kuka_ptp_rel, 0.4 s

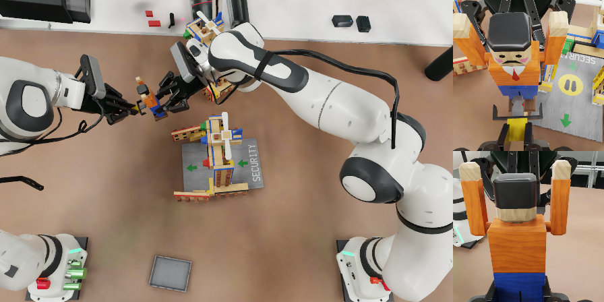R joints 41 39 8 -73 62 123 -97, 440 180 322, -34 81 -47, 93 37 -4, 43. L joints -23 -26 -2 -148 -52 140 81, 412 253 337, 20 -63 -75, -94 -35 5, 19. Camera -12 -4 1117, 35 -4 -93, 0 -100 4

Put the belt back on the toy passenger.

R: GRIP(3.0)
L: PTP_REL {A1 -0.01, A2 0.28, A3 -0.05, A4 0.16, A5 -0.09, A6 0.18, A7 0.00}
L: GRIP(0.5)
